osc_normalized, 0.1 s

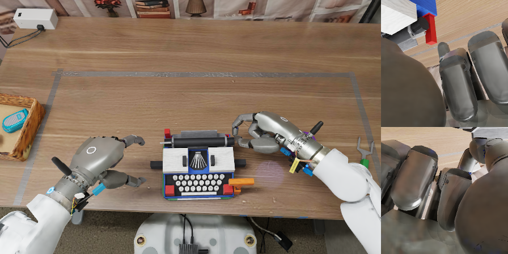R 478 -93 122, -1 72 -69, -100 -3 -1, 0, tips -52 -159 223, -53 -164 224, -30 -138 134, -6 -138 134, 8 -149 123. L 394 152 136, 14 -31 -94, 99 11 12, 78, tips -77 121 222, -78 216 222, -35 150 122, -17 156 123, 5 158 114. Camera 182 13 778, 44 1 -90, 1 -100 -1

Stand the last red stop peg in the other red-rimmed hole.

[-0.007, -0.038, -0.072, 0.020, 0.002, 0.005, 1.00, 0.000, 0.000, 0.000, 0.000, 0.000, 0.000, 0.000, 0.000, 0.000, 0.000, 0.000, 0.000, 0.000, 0.000, 0.000, 0.000, 0.000, 0.000, 0.000, 0.000, 0.000, -0.71, 0.000, 0.000, 0.000, 0.000, 0.000, 0.000, 0.000, 0.000, 0.000, 0.000, 0.000, 0.000, 0.000, 0.000, 0.000]
